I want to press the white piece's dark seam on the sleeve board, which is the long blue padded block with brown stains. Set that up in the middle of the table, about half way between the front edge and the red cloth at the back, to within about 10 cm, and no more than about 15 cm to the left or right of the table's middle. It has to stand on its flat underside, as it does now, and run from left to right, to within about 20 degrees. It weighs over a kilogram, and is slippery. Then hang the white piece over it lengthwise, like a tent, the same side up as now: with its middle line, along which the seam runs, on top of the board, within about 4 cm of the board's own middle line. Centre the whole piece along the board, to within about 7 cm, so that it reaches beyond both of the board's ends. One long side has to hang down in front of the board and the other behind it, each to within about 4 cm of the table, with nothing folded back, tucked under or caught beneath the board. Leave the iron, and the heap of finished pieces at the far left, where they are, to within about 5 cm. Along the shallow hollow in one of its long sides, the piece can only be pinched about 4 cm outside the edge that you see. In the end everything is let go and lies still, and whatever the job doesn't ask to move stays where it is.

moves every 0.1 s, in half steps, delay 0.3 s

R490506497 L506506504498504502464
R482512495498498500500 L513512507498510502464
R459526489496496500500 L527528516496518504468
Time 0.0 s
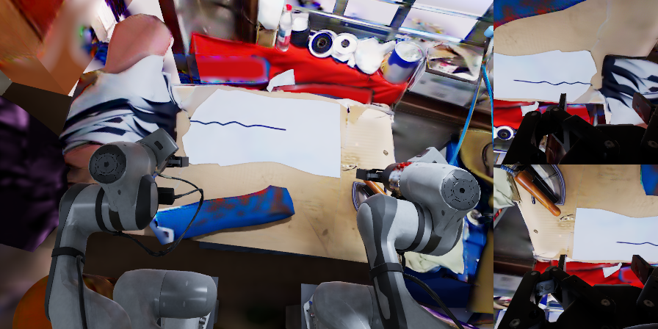C565 R598694333501588548400498507088e574651184 L448696344505588547400502506087e448650194

R447534484494496500500 L536536522496526506478
R438538480494496498500 L540542525495528508488
R441538482494496498500 L538538523495528508500
R451530485 L529530520494522506500
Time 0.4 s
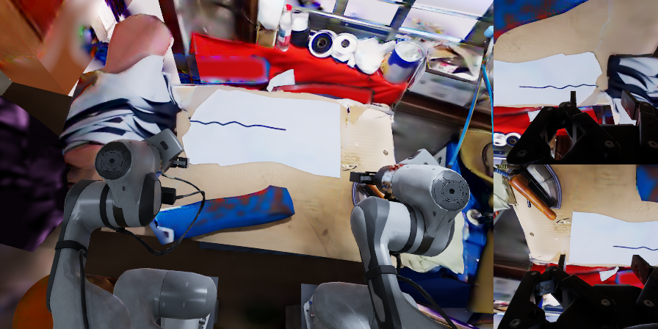C565 R591699331500589545400498505088e575653183 L453701346508590544402499519053e445647198

R451530487496498500500 L531528520494522504500
R447534484494496500500 L534532522494526506500
R449534486494496500500 L533532520496524506500
R451530487496496500500 L532532522496522506500
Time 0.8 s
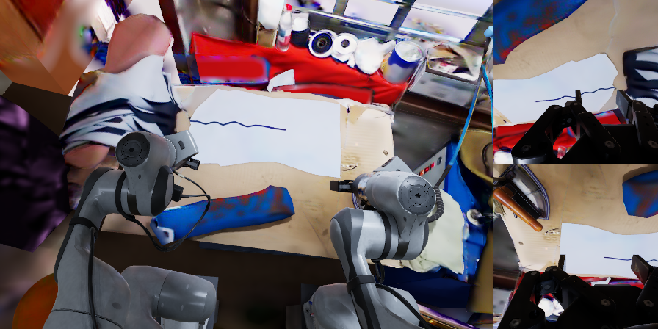C565 R581706328500591542400499502088e577655180 L460708350510592538407495537051e440640207

R447532486496496500500 L531532520494526506500
R449532486496498498500 L531532520494522506500
R451532485496498498500 L534532524496522506500
R449534486494496500500 L534532522496526506500
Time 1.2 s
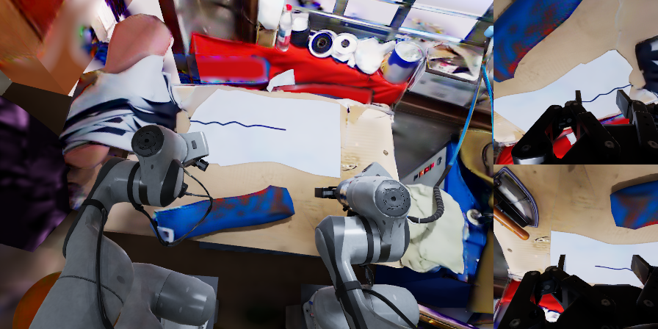C565 R570713325499593538400499499088e580656180 L467715354512594533416492554051e438635216

R451532487494496500500 L531532518494522504500
R449530490496496500500 L532532522494522504500
R445534486494496500500 L536532522494528506500
R449534488 L533530520496524506500
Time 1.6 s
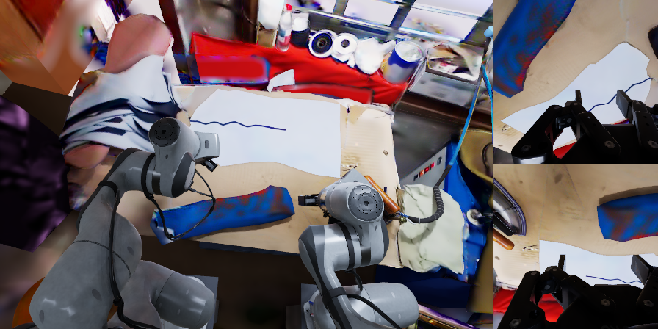C565 R559720321499594534400500496088e583655181 L474722358513595527427491567051e438630228

R451532489494498500500 L534532522496522506500
R447534486494496498500 L535534520494526506500
R449532488494496498500 L531532520494522504500
R449532488496498500500 L534532524494522504500
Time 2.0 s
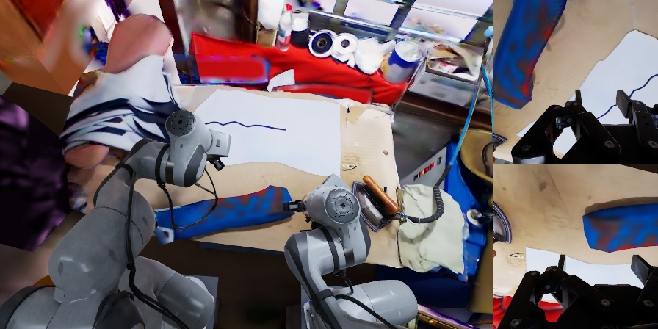C565 R550727319498595531400500493088e586650185 L480729361512597522441490580051e441626241

R447534486494498500500e486470529 L536534522494526506500
R447532488496496500500e484472529 L533532518494522506500
R449530490496496500500 L534532522494522506500
R447534488494496500500 L534532522494526506500
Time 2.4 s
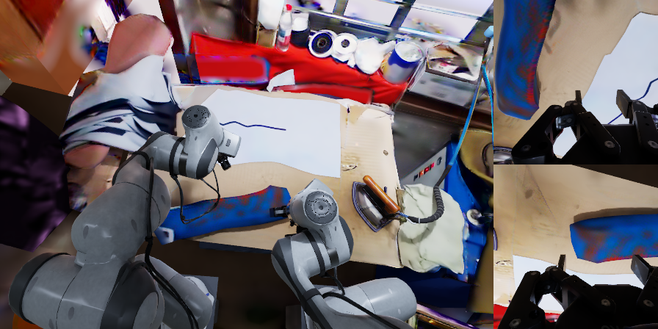C565 R539734315498596526400500490088e586645191 L487736365511598515457491590051e445624252

R449534486494498498500 L531532520494522504500
R447532488494498498500 L536534522494522506500
R447532488494496500500 L535532520494526506500
R449532488494496500500 L531530518494522506500
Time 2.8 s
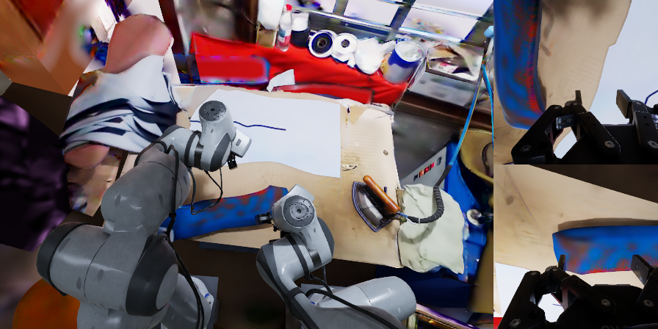C565 R528741312498597522401501487088e583638198 L494743369508599510473493596051e453624263

R451534487494496500500 L533532520494522504500
R447534486494496500500 L535534520494526506500
R449532488 L533532518494522506500
R451536491496498500500 L531538518496518504500
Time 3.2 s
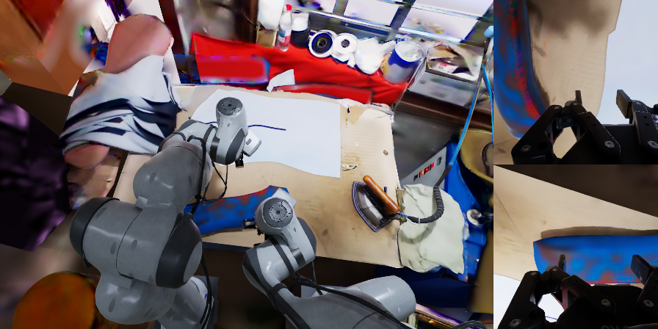C565 R519747310498598518401501484088e579632209 L501749372505600505491495599051e461626273

R451540491496496498500 L527542516496518504500
R451540491 L523542514496516504500
R456544497498498500500 L525550514498510502500
R460550497 L519554511498506500500
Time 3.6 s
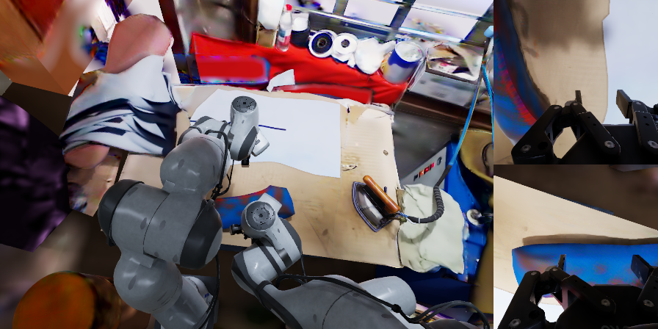C565 R508755306497599515402500481088e573628220 L506757376501600502507498600051e469629281

R458554497500498500500 L513558509
R474532502 L513534509
R482524503 L511524507
R482524499500498498500 L506526504
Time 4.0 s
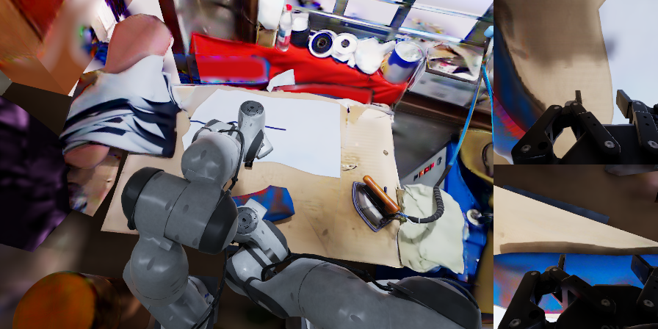C565 R499765305497599513402500479088e566626233 L510769378500600500512500599051e475633288

R476530496 L506536502
R482524503e488502555 L508532503
R486518503 L506518504
R490514499 L504514504
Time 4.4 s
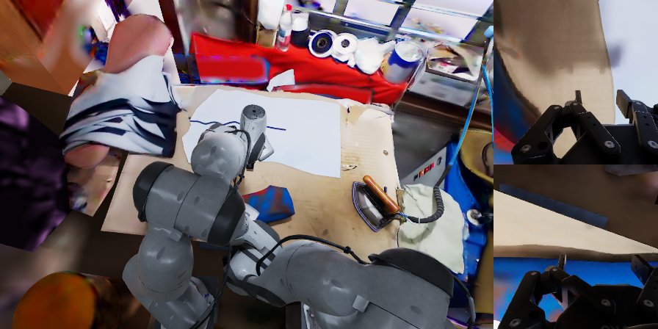C565 R496770305497599513402500478088e562625243 L511775379500600500512500599051e478636291

R490512499 L504516504
R490512501 L506516502
R490512501500498502500 L504514502
R490512501 L504514502
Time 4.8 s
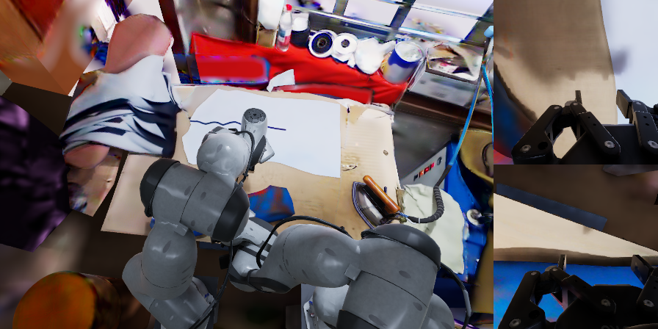C565 R494773305498599513402500478088e562626254 L512778379500600500512500599051e480638294

R494508502 L504512504
R494504498 L504506502
hold
hold
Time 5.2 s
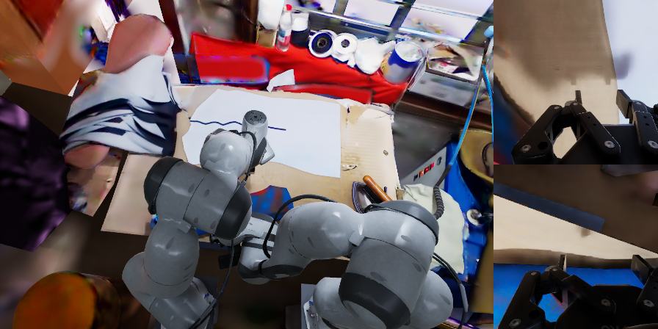C565 R492776305496599513403499477088e564627263 L513780379500600500512500599051e481639295

hold
hold
L500506498
L500512498
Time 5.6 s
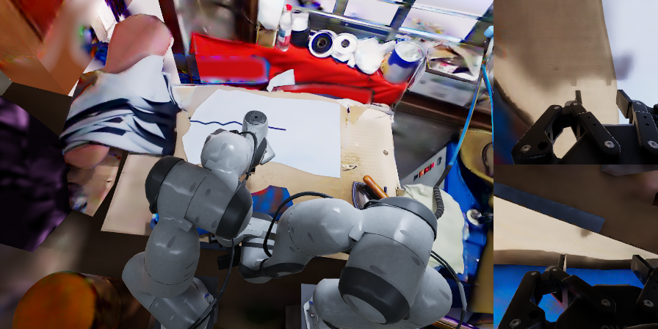C565 R492776305497599513403500478088e565627265 L513781379500600500512500599051e482640296

L500514498
L502516500
L500514500
L500514500
L500514502
L502514500
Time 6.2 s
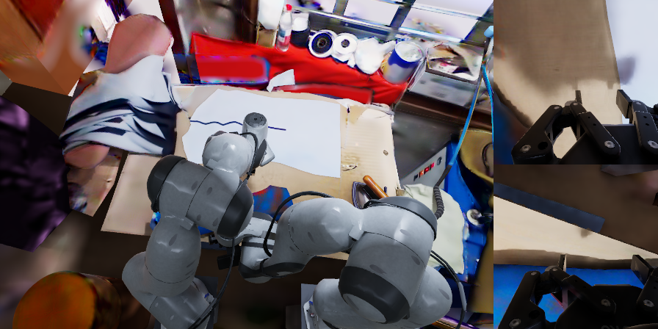C565 R492776305497599513403500478088e565627265 L513783379500600500512500599051e482641297

L500514502
L500514502
L502514502
L502514502
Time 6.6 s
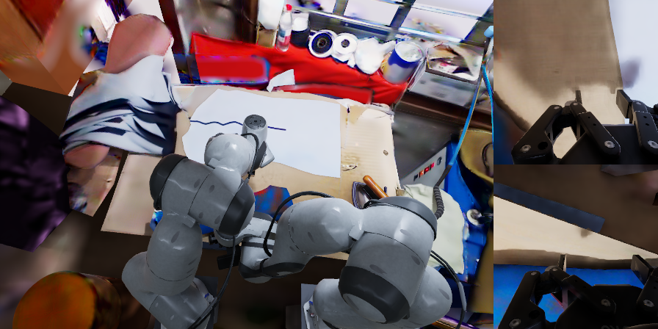C565 R492776305497599513403500478088e565627265 L513786379500600500512500599051e483642298

L502514502
L500514502
L500514502
L500500500
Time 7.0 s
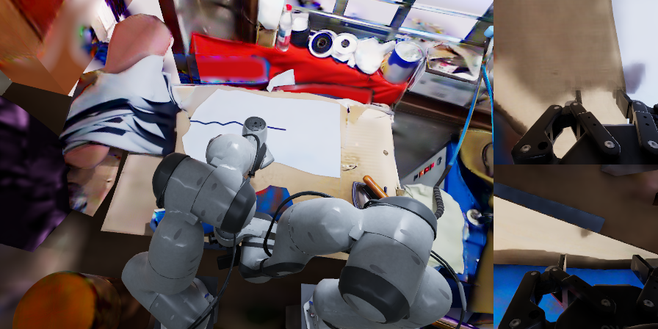C565 R492776305497599513403500478088e565627265 L513788379500600500512500599051e484643299

L500500500
hold
hold
L498504498
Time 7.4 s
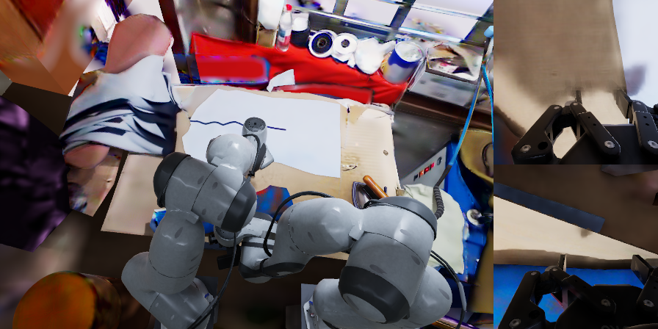C565 R492776305497599513403500478088e565627265 L513789379500600500512500599051e484643300

L498504498
L498506498500500500460
L500506498500500500460
L500504498500500500460
L500506494498500500462
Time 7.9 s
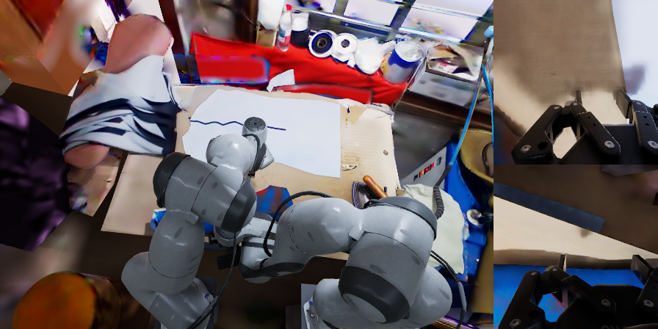C565 R492776305497599513403500478088e565627265 L513789379500600500512500599048e484643300

L497508492498500500472
L497508492498500500482
L500510500500500500490
L500506500500500500490
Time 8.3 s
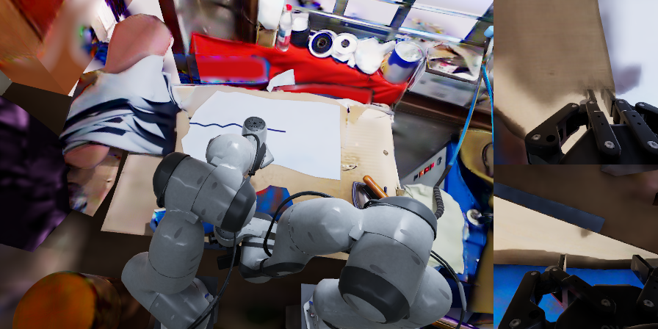C565 R492776305497599513403500478088e565627265 L513788379501600500512500599009e484643300

L500506500500500500490
L500506500
R498510502 L500498500
R494522504 L500488502
R489542509 L500468502
R485552515 L500450504
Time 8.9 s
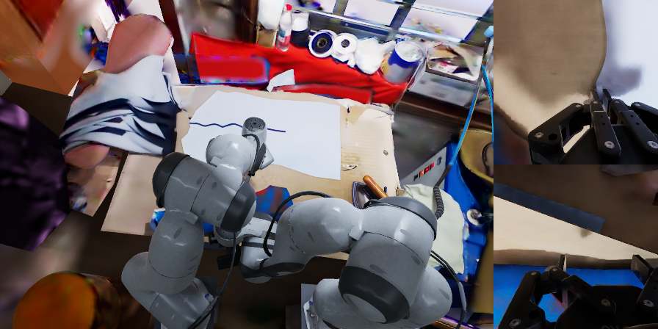C565 R491776305497599513403500478088e564628269 L513789379501600500512500599010e483643299

R483546521502502500500 L498438506
R482532525 L498438506
R486512533502502500500 L501436510
R488504533502504500500 L501428514
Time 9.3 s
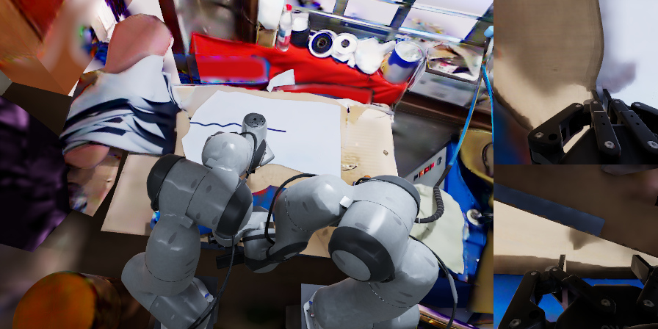C565 R489786307497599512402500478088e563633281 L513780380501600500512500599009e481640296

R494500523 L501454510
R492500529504508502500 L499456510
R493500543506516502500 L501448514
R493498541506510502500 L501448514
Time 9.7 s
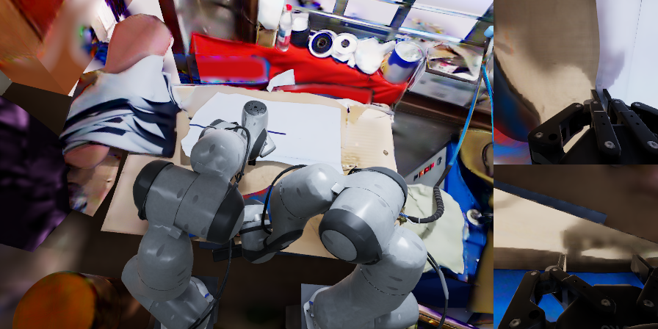C565 R487788313497599514402500480088e562637288 L513767382501600500512500599009e477635291

R495498542506512500500 L499444510
R496496550508518501500 L501448512
R495496546508514499500 L501454512
R497500544506512502500 L499450510
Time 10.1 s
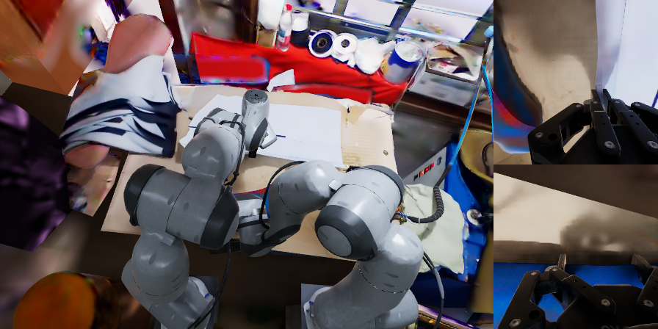C565 R486788320498598518401500490088e561639289 L513759384501600500512500599009e474633288

R501500540506514500500 L499458510
R499496546508514499500 L501452512
R499496540508512499500 L500464506
R500498532506510502500 L500484504
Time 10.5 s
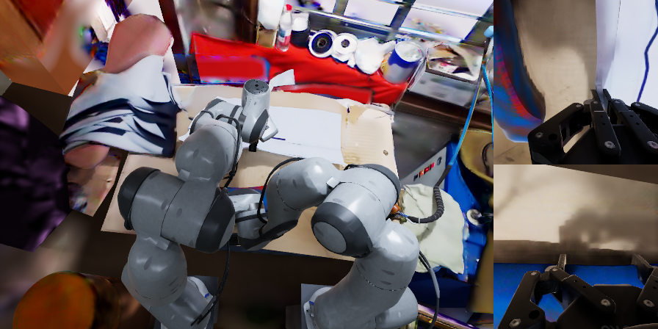C565 R486788329500597523400500501088e560640291 L513749387501600500512500599009e473632287

R502498532506510500500 L500490504
R502498528504508500500 L500486504
R499496520504506500500 L500486504
R499496514 L500490502
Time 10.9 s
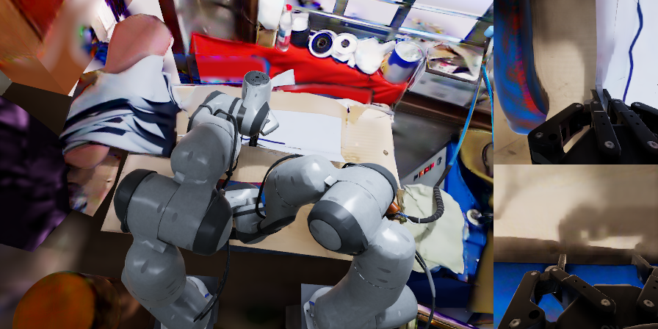C565 R486788336503596527400500509088e559641292 L513745387501600500512500599009e472631286

R501496516502504500500 L500494500
R501496518 L500496500
R501496520504506500500 L500496500
R501498516 L500496500
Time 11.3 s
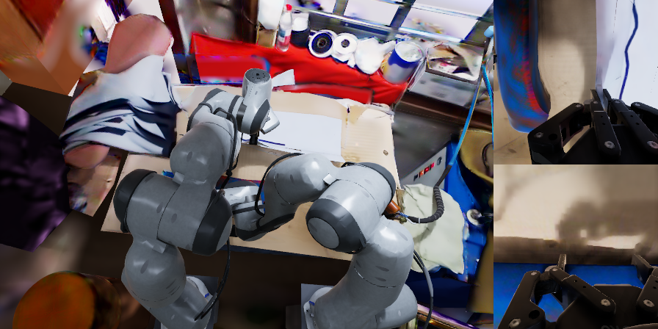C565 R486788338504596528401500512088e558642293 L513743388501600500512500599009e472631285

R501498510 L500496500
R500498506 L500496500
R500496506
R500496506
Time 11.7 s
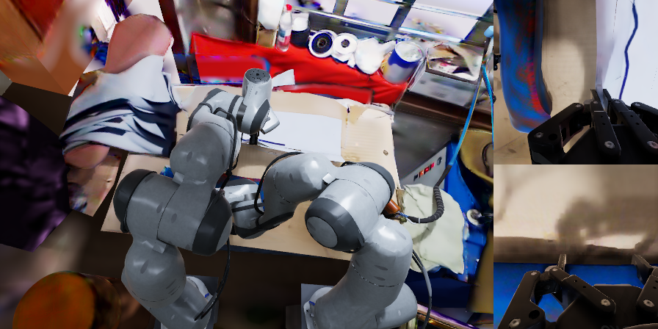C565 R487788341505595529401500515088e558642293 L513743388501600500512500599009e472631285

R500496504
hold
hold
hold
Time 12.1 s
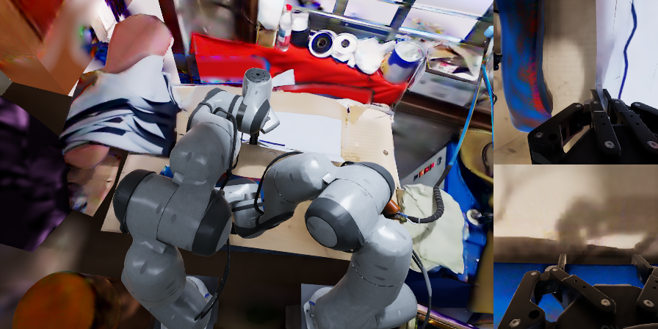C565 R487788341505595529401500515088e558642293 L513743388501600500512500599009e472631285

R503498508 L498492500
R507498518502504500500 L496486500
R517498537504508500500 L494470498
R524500550504508500500 L494462498500502502490
R528502558506508498500 L492454499
R530504558506508498500 L492456501
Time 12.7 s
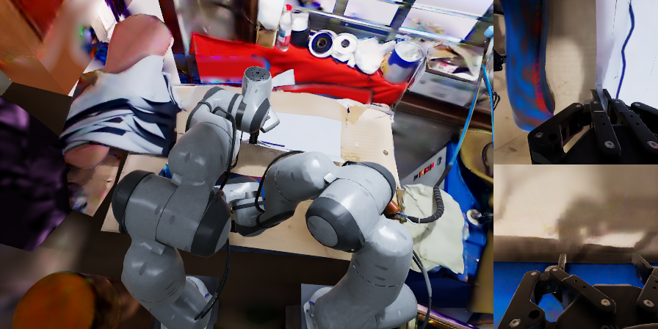C565 R488787345505595531402500518088e559642294 L513740388501600500512500599009e471631284

R530502556506506498500 L492456501
R534502556506502500500 L492456501
R536502558506500500500 L492456499498502500490
R536504558506498500500 L492458499
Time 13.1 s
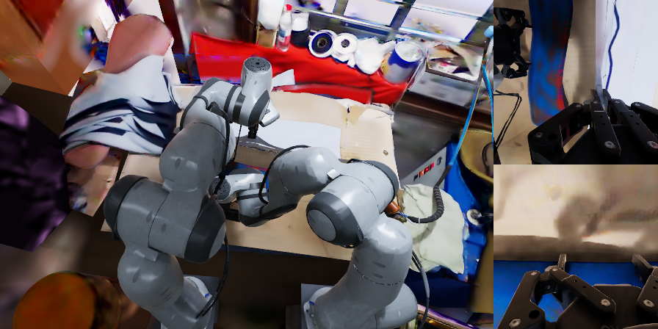C565 R494786357508594534403500523088e560643296 L511730388500600500513500599009e468629281

R532504552506496498500 L494472500
R527504544506496498500 L496484500
R518504531 L498494500
R514504525502496500500 L498496502
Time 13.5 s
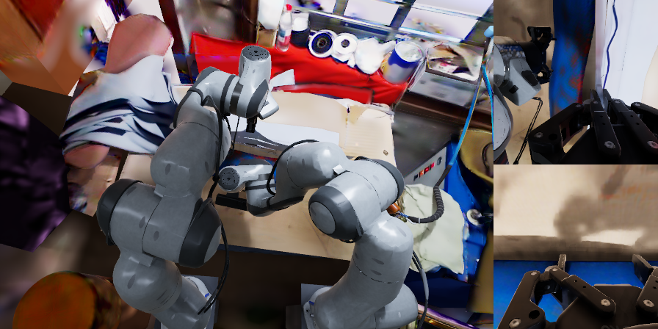C565 R502786369509592539402500521088e563645298 L510722388500600500513500599009e467628280

R514504523
R514504521502496500500
R509504517
R507504514502498500500
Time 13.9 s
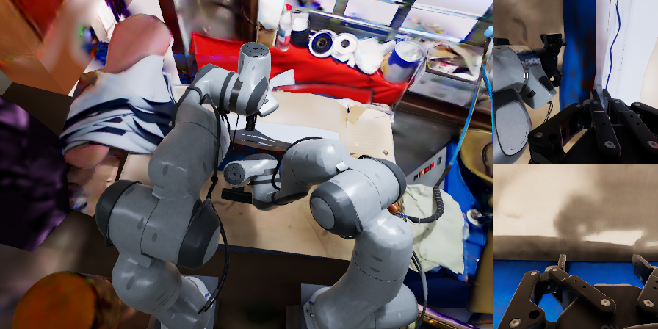C565 R505786374508591541402500519088e564646299 L510721388500600500513501599009e467628279

R505504510
R507504512502498500500
R507504512
R509504513502498500500
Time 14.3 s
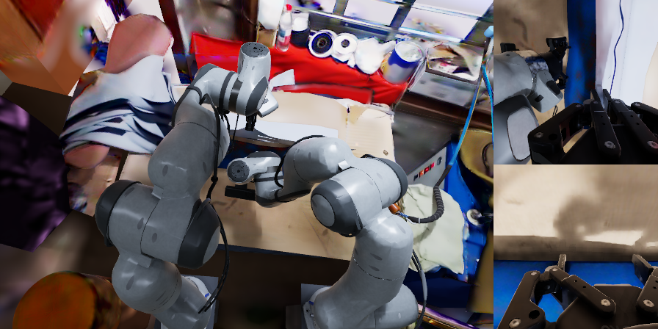C565 R507786377508590542401500517088e565646300 L510721388500600500514501599009e467628279

R505504510
R502504504
hold
hold
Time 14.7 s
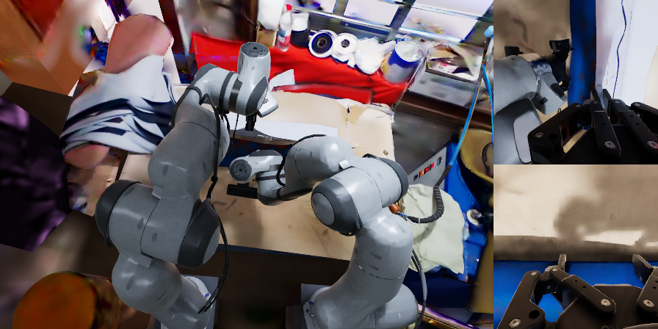C565 R509786379507590543401500516088e565646300 L510721388500600499514501599009e467628279

hold
hold
hold
R501496490 L500500498
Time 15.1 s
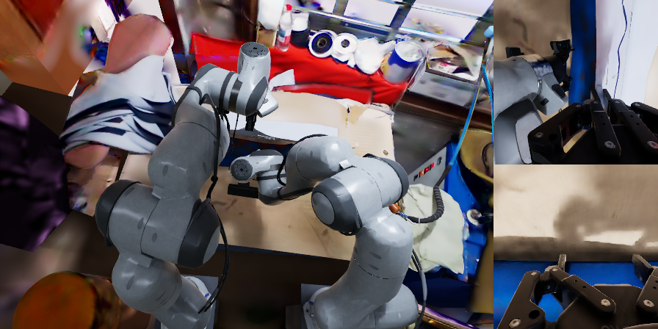C565 R509786379507590543401500516088e565646300 L510721388500600500514501599009e467628279

R505488480
R517472459 L496500496
R526458446 L494500494
R521470460 L494500494
R528472470 L496500496500502500490
R538472469496498502500 L496500496
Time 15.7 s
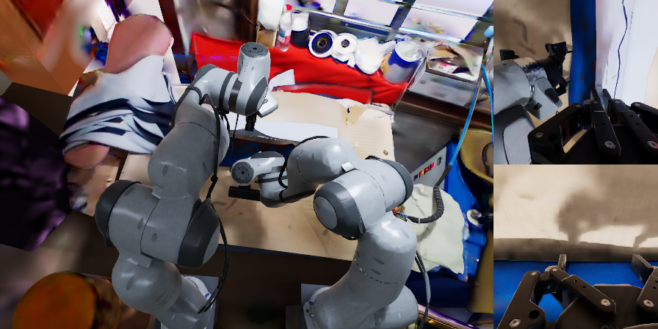C565 R512781374507590544401500516088e566642296 L509721387500600499514501599009e466628279

R549460462 L494502494
R552456464498498500500 L494500494
R548464467 L492500495
R552462468496498500500 L492500497
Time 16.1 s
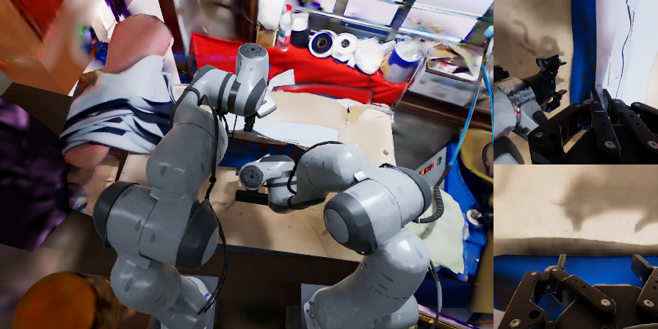C565 R519774369506590543401499515088e569635286 L509721387500600499515501599009e466628278

R534476475 L494500496
R532476476 L494502494
R538472473498498500500 L493502490
R558456468 L491502489
